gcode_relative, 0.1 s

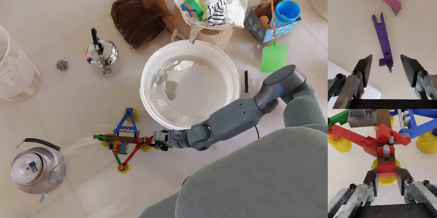R 316 44 103, 37 60 -71, 86 -51 2, 28. L 127 725 68, -26 1 -97, -1 -100 -1, 48. Camera 110 68 1198, 28 -14 -95, -44 -90 0

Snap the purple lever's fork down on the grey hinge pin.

T1 G91 G1 X0.0 Y0.0 Z0.0 A0.0 B0.0 C0.0 S0.0
T2 G91 G1 X-0.3 Y0.5 Z-4.9 A0.3 B0.1 C0.7 S44.9
